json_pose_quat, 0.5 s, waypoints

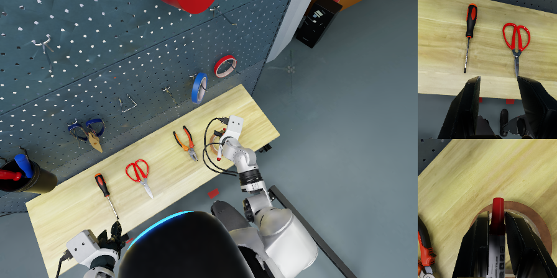R 322 -229 67, 61 -25 -76, -62 -75 -25, 14. L 194 219 174, 68 -6 -73, 12 -97 20, 38. Camera 115 -42 766, 29 -17 -94, -48 -88 1
{"right": {"position": [0.322, -0.229, 0.067], "rotation": [0.002, -0.867, 0.357, -0.349], "gripper": 0.014}, "left": {"position": [0.194, 0.219, 0.174], "rotation": [0.069, 0.925, 0.094, 0.363], "gripper": 0.038}}

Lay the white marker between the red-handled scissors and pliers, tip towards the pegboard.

{"right": {"position": [0.324, -0.186, 0.101], "rotation": [0.309, -0.827, 0.318, -0.345], "gripper": 0.000}, "left": {"position": [0.204, 0.056, 0.176], "rotation": [0.331, 0.902, 0.094, 0.262], "gripper": 0.037}}
